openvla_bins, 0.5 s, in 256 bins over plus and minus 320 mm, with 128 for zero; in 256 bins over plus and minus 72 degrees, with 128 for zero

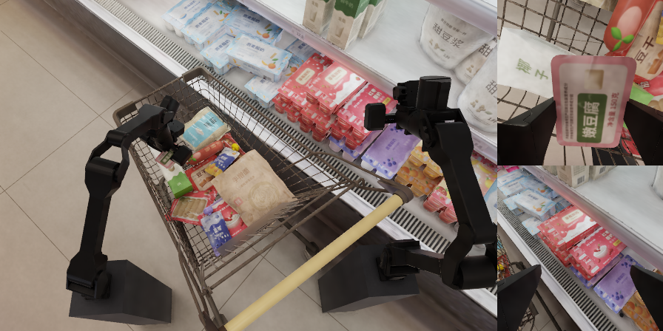R 363 -147 906, -7 -39 92, 100 -8 5, 86. L -277 -37 1244, -1 45 90, 83 51 -24, 55. Camera 1206, 0 -44 -90

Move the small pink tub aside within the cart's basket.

128 128 128 128 128 128 255 122 127 131 129 132 134 145
